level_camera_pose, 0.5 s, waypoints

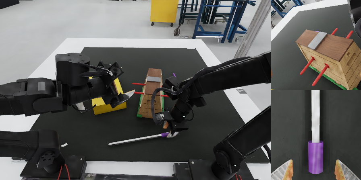R 134 525 354, -25 97 -4, -18 0 98, 40. L -37 297 398, 70 26 67, 50 48 -72, 90. Camera 563, 0 65 76, 100 0 0
R534631338475597496482500598040 L491574349570526567550548428090

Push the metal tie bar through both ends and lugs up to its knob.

R532636339475597497482499598040
